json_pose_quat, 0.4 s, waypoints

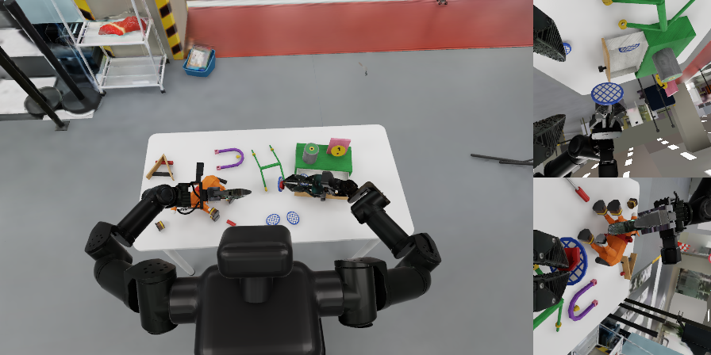R 473 -113 175, 31 90 -32, 94 -24 23, 4. L 427 33 174, 12 -97 -20, -31 -23 92, 63. Camera -96 -15 1280, 47 -2 -88, -3 -100 0
{"right": {"position": [0.473, -0.113, 0.175], "rotation": [0.277, -0.597, -0.550, -0.514], "gripper": 0.004}, "left": {"position": [0.427, 0.033, 0.174], "rotation": [0.614, 0.771, -0.085, 0.143], "gripper": 0.063}}

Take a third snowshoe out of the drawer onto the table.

{"right": {"position": [0.463, -0.069, 0.185], "rotation": [0.321, -0.567, -0.491, -0.578], "gripper": 0.000}, "left": {"position": [0.431, 0.047, 0.187], "rotation": [0.654, 0.743, -0.041, 0.136], "gripper": 0.062}}
